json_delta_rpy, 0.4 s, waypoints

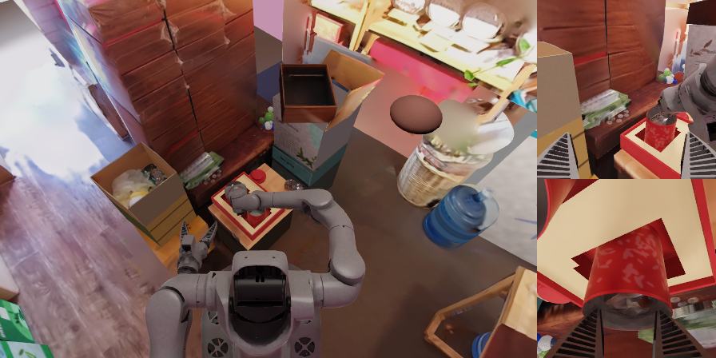R 624 143 125, 67 16 -72, -25 97 -2, 58. L 345 255 276, 94 -1 -34, -1 -100 1, 119. Camera -191 -8 1383, 57 -2 -82, -1 -100 1

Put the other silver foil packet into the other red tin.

{"right": {"position": {"x": 6.2, "y": -10.2, "z": 43.4}, "rotation": {"roll": 5.8, "pitch": 3.4, "yaw": -8.0}, "grip": 0.46}}
